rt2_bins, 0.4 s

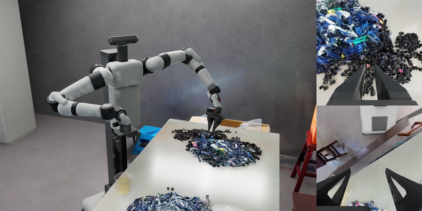R 346 -176 81, -3 4 -100, 4 100 4, 90. L 405 359 53, 24 -57 -79, -92 -39 0, 23. Base. Camera 1565 -864 806, -76 55 -34, 59 81 0

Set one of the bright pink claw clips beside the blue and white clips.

0 128 128 128 128 128 128 4 129 127 124 126 128 129 189 128 128 128
